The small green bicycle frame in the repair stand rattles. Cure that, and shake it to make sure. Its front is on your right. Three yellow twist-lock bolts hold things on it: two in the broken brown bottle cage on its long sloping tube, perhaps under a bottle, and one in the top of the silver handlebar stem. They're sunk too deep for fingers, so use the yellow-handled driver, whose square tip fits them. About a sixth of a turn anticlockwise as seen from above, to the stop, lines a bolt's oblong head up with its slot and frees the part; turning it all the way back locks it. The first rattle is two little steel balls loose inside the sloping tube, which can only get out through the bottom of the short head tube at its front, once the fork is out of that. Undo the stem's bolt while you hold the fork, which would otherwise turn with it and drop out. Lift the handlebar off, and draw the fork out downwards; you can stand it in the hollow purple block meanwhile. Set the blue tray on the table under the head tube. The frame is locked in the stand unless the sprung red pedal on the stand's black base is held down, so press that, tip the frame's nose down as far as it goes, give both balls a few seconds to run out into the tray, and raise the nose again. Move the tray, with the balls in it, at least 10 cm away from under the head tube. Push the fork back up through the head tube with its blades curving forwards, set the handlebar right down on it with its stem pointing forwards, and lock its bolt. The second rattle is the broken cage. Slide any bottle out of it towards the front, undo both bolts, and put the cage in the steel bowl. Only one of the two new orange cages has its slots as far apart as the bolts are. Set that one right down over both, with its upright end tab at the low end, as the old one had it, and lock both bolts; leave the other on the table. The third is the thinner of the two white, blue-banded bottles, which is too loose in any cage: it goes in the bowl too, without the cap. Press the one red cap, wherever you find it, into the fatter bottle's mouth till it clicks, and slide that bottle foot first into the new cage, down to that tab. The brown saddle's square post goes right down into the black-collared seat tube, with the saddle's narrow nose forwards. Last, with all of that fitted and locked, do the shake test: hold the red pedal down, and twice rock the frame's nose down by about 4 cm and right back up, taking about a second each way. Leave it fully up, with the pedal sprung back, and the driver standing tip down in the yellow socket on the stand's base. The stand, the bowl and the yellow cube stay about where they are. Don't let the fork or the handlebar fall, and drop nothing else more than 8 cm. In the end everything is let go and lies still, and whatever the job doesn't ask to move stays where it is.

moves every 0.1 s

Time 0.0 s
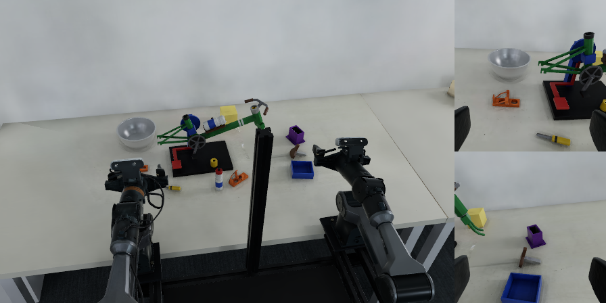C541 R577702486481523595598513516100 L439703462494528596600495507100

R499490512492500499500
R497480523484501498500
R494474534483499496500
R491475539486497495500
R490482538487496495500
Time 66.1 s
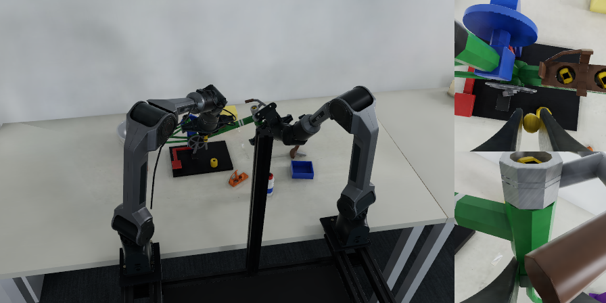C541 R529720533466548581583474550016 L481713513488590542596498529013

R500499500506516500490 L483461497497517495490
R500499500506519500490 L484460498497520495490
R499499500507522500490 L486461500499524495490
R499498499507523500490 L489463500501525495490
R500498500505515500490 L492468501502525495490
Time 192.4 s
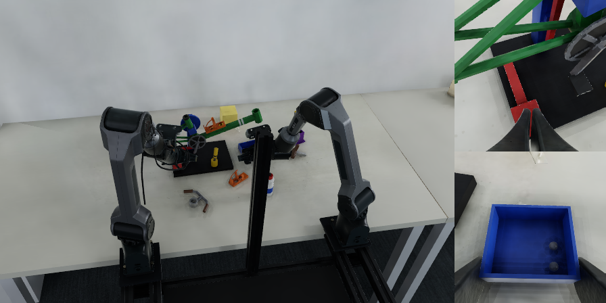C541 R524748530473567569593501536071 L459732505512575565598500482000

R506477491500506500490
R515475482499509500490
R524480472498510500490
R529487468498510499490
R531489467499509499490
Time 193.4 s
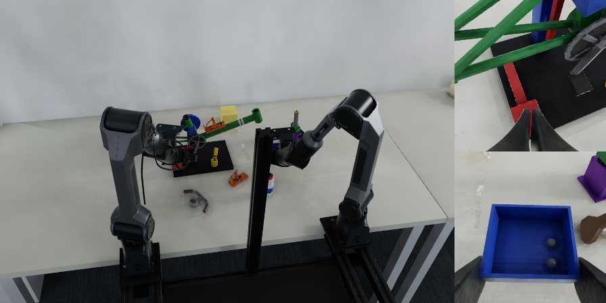C541 R543734510489567573599502513071 L459732505512575565598500482000

R534497469500508499490
R534501468500509499490
R533503468499509499490
R529511473499510500490
R525518478499510500490
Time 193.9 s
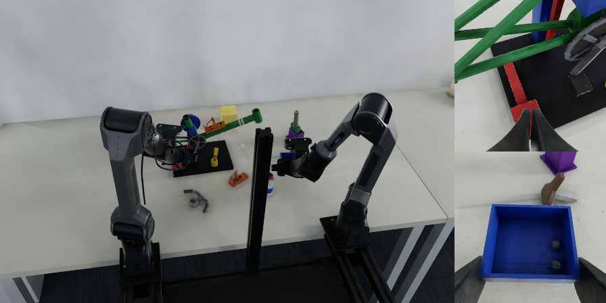C541 R555735498498567574600501502071 L459732505512575565598500482000

R520520483500510500490
R517519486500508500490
R513514490500506500490
R509512494500504500490
R506512496
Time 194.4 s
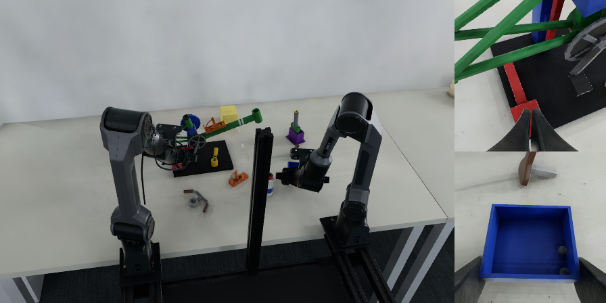C541 R559742494505567574600503491071 L459732505512575565598500482000

R504511497
R504510498
R504510498
R504510498500500498490
R504509498
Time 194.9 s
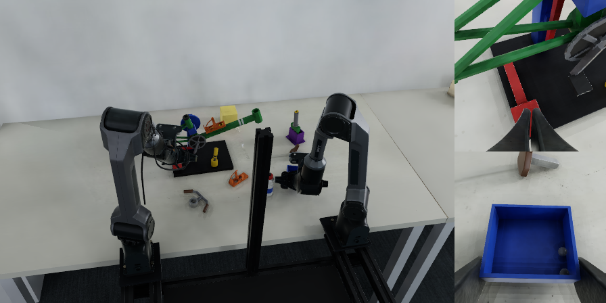C541 R559746494505567574600503491071 L459732505512575565598500482000

R504506498
R504503498
R503501498
R503500498
R504500498
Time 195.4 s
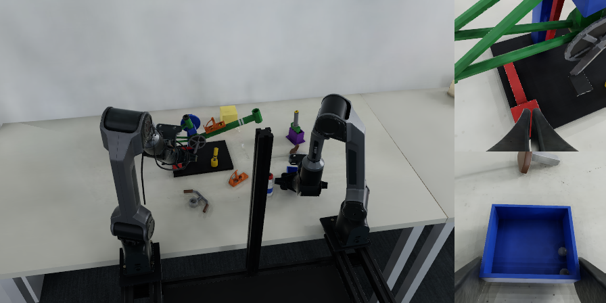C541 R559747494505567574600503491071 L459732505512575565598500482000

R504501499
R504501499
R502500499
hold
hold
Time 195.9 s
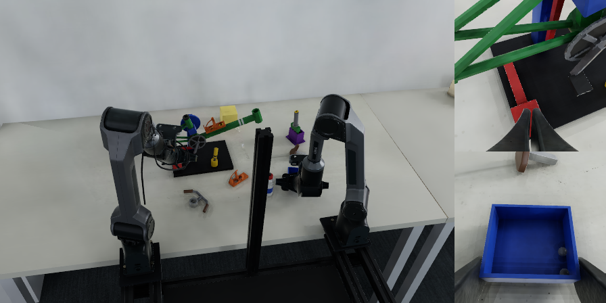C541 R560747493506567574600501491071 L459732505512575565598500482000

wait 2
R500503499
R499507497
R499506497500501500523
R499504499500501501523
R499501500500500500519
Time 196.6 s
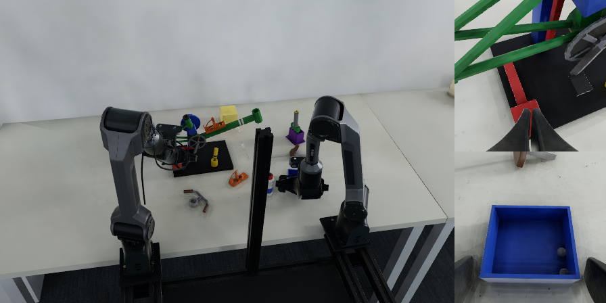C541 R560748492506567574600502490091 L459732505512575565598500482000

hold
hold
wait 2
R498486496501498501500
R498470492502497502500
R499463502506492503494
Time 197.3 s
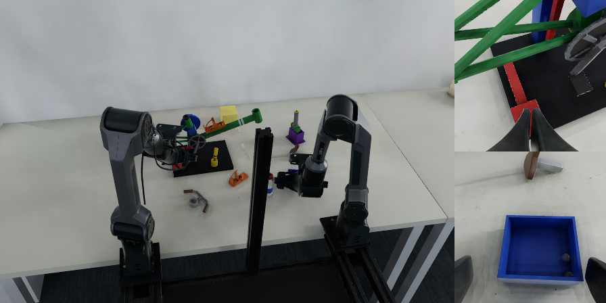C541 R558742492501565576600505494092 L459732505512575565598500482000

R503465513508488503494
R498467521511485504490
R492466525515482504493
R486465528517481503489
R484465528517481502492
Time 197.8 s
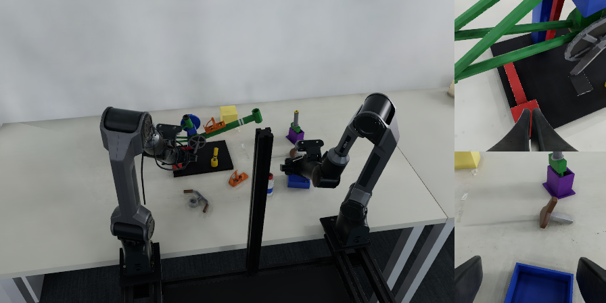C541 R558729501483551584599508515076 L459732505512575565598500482000

R482466533517481501488
R481468537517481500491
R483474541515482499487
R487482543512483498491
R491488542510485497500
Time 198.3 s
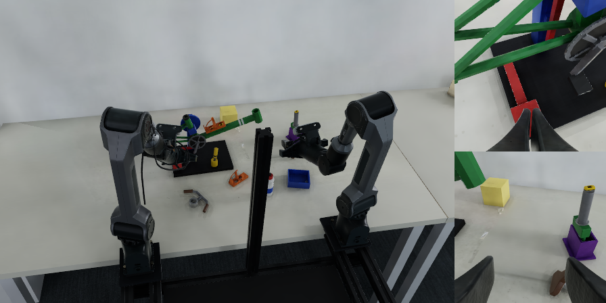C541 R553720517464536586592501538058 L459732505512575565598500482000

R499495540507487497492
R506501540506488497492
R510505540505489497500
R515510536504489497494
R519513532503490498494
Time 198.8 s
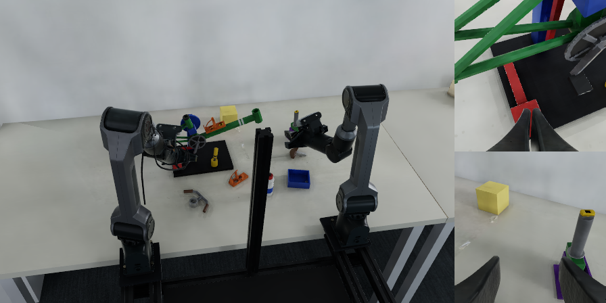C541 R557724534452533582585494552047 L459732505512575565598500482000

R521514528502491498500
R515509519501493499500
R514508514501495499495
R514508511501496499495
R514508510501497499500
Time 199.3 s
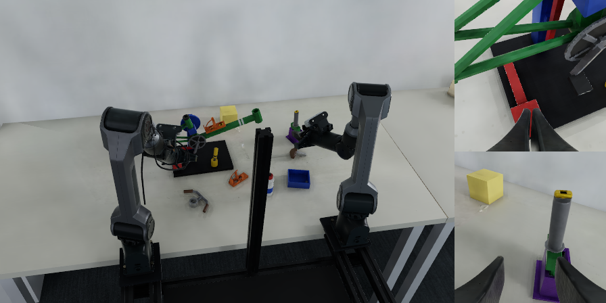C541 R563730540446534577580493559041 L459732505512575565598500482000

R513506509501497500500
R511504508
R509503507501498500500
R508502507
R508502507501498499500
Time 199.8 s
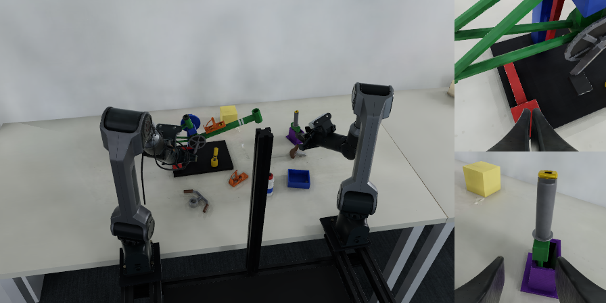C541 R567733543444535575578493562041 L459732505512575565598500482000

R509501506
R508501506
R506500505
R505499504
R504498503
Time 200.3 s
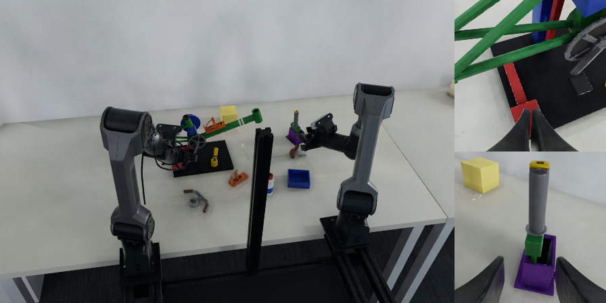C541 R568734543443535574577493563041 L459732505512575565598500482000

R503497503
R503496503
R503496503
R502497502
R502497502
R501498501
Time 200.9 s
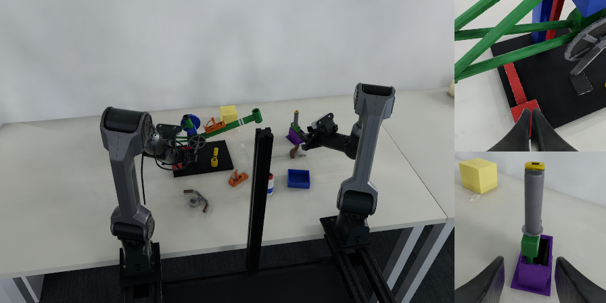C541 R569734544443534575578492563041 L459732505512575565598500482000

hold
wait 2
R495501507500499500500
R491503512
R489505513499498499500
R491508508
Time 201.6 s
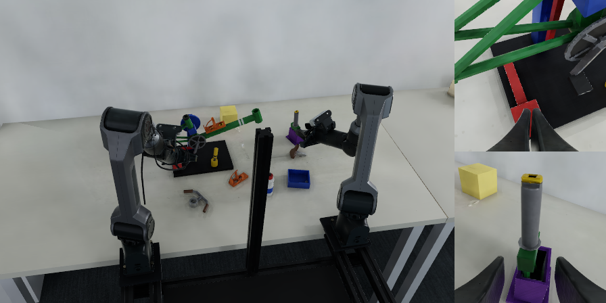C541 R567733548442533574576491564041 L459732505512575565598500482000

R494509507
R494510506
R494510507
R494509507
R495509507
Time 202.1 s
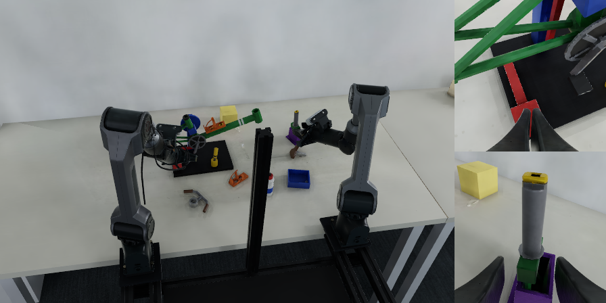C541 R565735550441533573575491565041 L459732505512575565598500482000

R495509507
R496508505
R498507503
R499506502
R500506501
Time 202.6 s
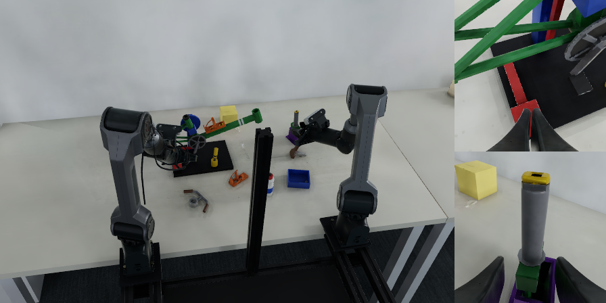C541 R563735552441534573576491565041 L459732505512575565598500482000

R500506501
R500505500
R500503500
hold
hold
